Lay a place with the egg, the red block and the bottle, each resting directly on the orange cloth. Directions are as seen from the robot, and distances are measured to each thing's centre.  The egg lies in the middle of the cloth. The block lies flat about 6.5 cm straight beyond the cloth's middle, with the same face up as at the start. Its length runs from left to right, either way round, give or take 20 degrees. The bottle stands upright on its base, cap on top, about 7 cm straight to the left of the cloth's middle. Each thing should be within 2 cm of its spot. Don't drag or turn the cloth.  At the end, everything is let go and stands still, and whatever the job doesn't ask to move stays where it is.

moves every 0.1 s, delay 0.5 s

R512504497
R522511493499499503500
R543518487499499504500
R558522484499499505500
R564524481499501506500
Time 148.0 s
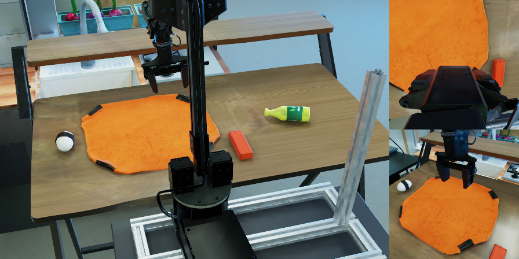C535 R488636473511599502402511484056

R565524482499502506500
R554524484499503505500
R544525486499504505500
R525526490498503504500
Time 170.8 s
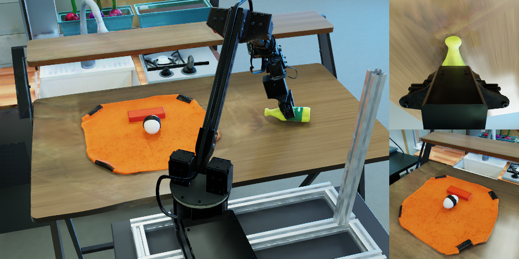C535 R557662492533594493486498401030

R429492489499492528490
R428494489499492530490
R429494488499492531490
R430493488499493531490
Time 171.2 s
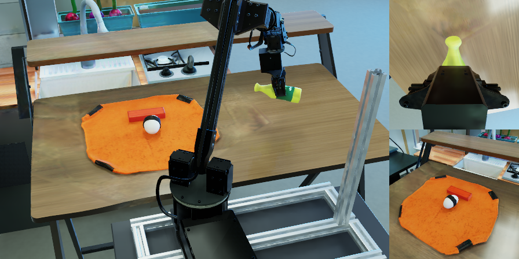C535 R547646490513599494488496401030

R430493487499492531490
R430494486499492531490
R430494486499492530490
R430494485498492529490
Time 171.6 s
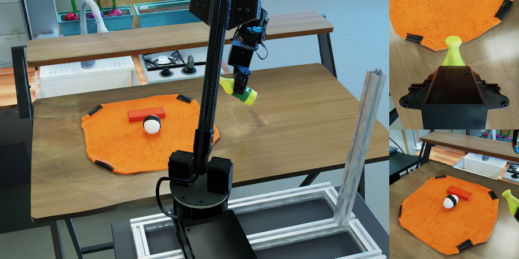C535 R520644486473596493498492400030

R429495484498492528490
R432501484498492525490
R435507483497493522490
R454520486497494517490
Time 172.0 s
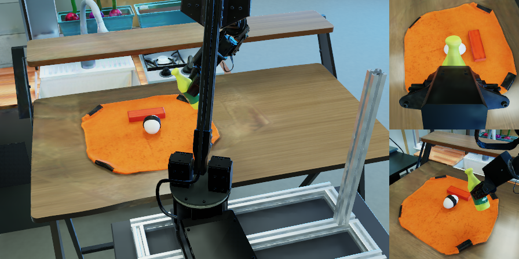C535 R493641482435575489509493401030

R471531488498494513490
R486530492497497508490
R495522496497499503490
R496510497
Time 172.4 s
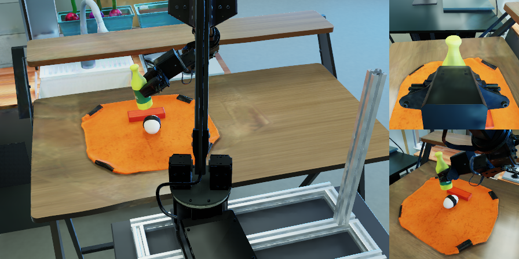C535 R467639478413546483518499402030

R496502497
R496499498
R496499499
R496499499
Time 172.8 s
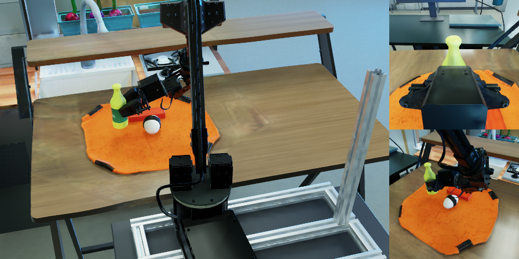C535 R458649474408533477523498403030

R496498499
R497499499
R498499499
hold
hold
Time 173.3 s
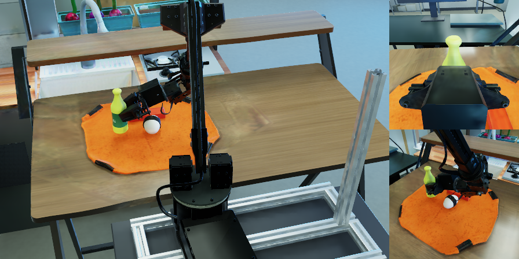C535 R457651474408532477524497403030

hold
R500502500
R500505500
R500508499
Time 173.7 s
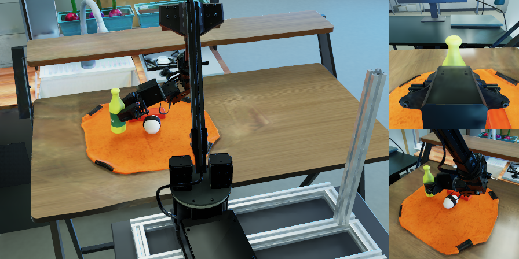C535 R457651473408532476524498403030

R501509500
R500509500
R500508501
R500508502
R500508502
R501508501
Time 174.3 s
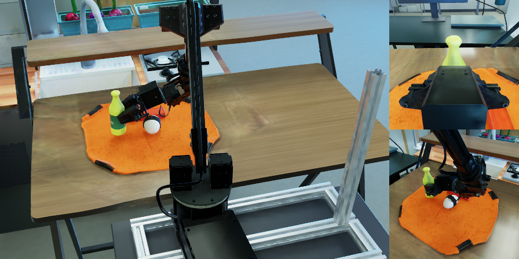C535 R457652473408531476525498403030

R501508502
R501509502
R500510501
R500500500500500500490
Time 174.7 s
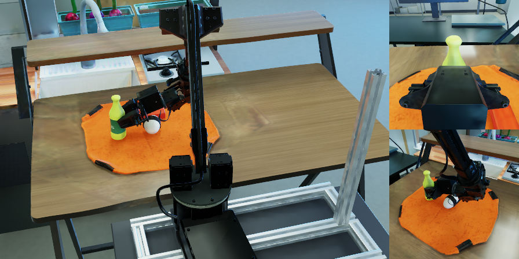C535 R456655473408530475525497403030

R500500500
R500503500
R500503500
R500502500500500499521
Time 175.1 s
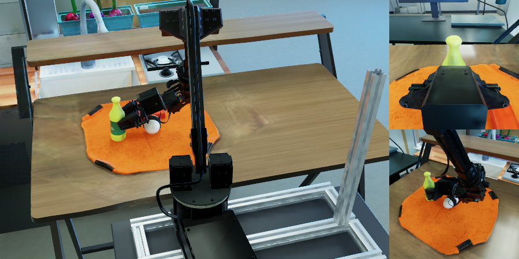C535 R456656473408530476525499403030

R501502500500500499521
R501503500500500499514
hold
hold
hold
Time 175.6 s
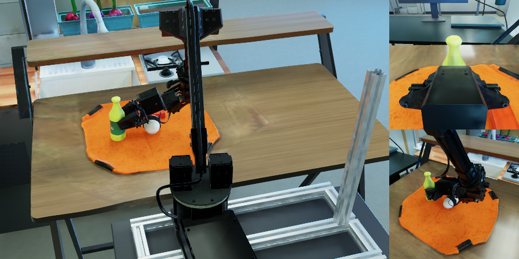C535 R456656473407529476525499403033

hold
R507493502500500500507
R515487504500500500507
R515471504
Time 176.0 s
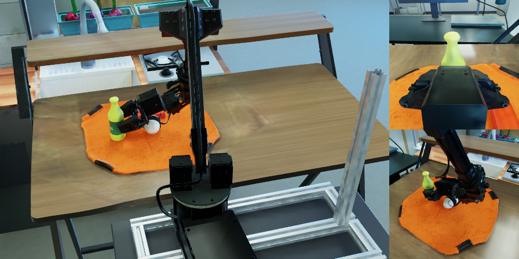C535 R456657473408529476525498403049

R516457506
R511455505
R507461502
R505473500
R505480500
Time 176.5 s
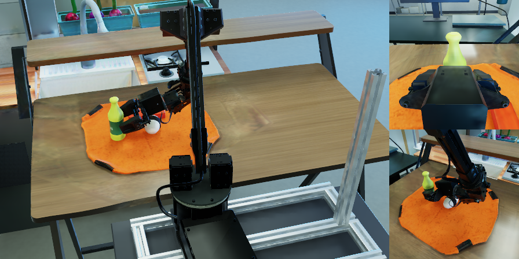C535 R458655473408529475526498403055

R504489500
R504494500
R504497500
R503497499
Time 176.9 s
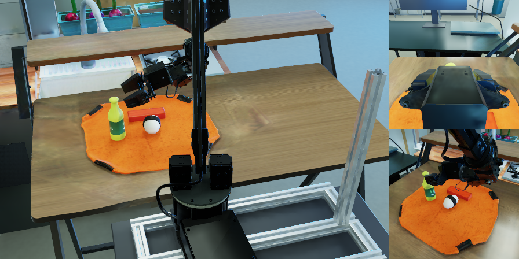C535 R460640475407530476525500403056

R503497499
R504497500
R503498500
hold
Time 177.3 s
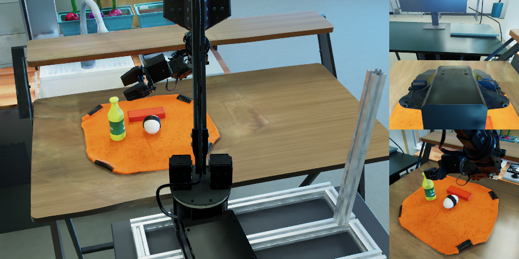C535 R461637475407530476525501403056

hold
hold
hold
hold
hold
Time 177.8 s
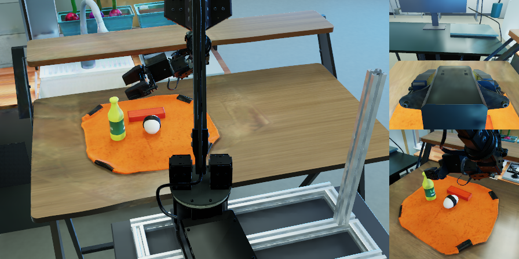C535 R461636475407530477525500403056

hold
hold
hold
hold
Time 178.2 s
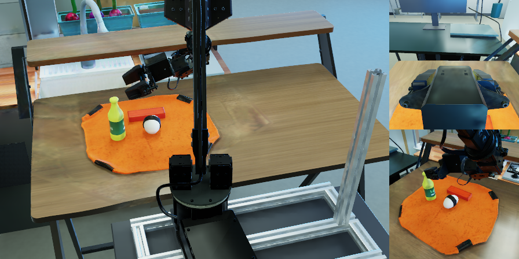C535 R462636475407530477525500403056

hold
hold
hold
hold
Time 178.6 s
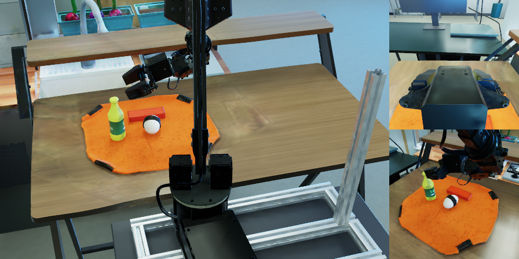C535 R462636475407530477525500403056

done
